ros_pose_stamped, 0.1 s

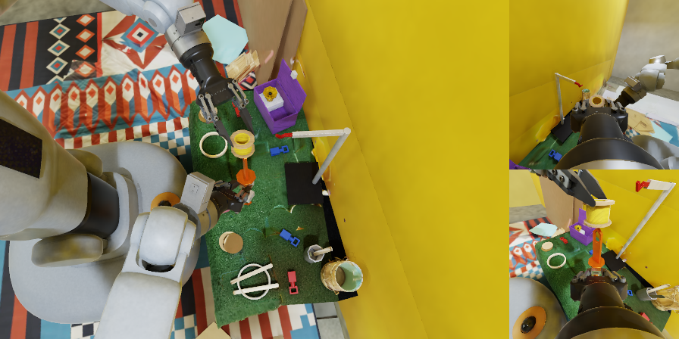R 440 -31 149, 51 44 -74, 75 -64 14, 28. L 447 21 315, 32 -87 -37, -92 -38 13, 50. Camera 422 -247 848, 7 34 -94, 98 -19 0
right_pose: {position: {x: 0.4399, y: -0.0310, z: 0.1489}, orientation: {x: -0.836, y: -0.414, z: -0.348, w: 0.088}}
right_gripper: {position: 0.0280}
left_pose: {position: {x: 0.4472, y: 0.0206, z: 0.3146}, orientation: {x: 0.708, y: -0.429, z: 0.437, w: 0.353}}
left_gripper: {position: 0.0496}

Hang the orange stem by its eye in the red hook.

right_pose: {position: {x: 0.4415, y: -0.0310, z: 0.1507}, orientation: {x: -0.836, y: -0.414, z: -0.351, w: 0.085}}
right_gripper: {position: 0.0146}
left_pose: {position: {x: 0.4471, y: 0.0205, z: 0.3145}, orientation: {x: 0.708, y: -0.429, z: 0.437, w: 0.353}}
left_gripper: {position: 0.0390}
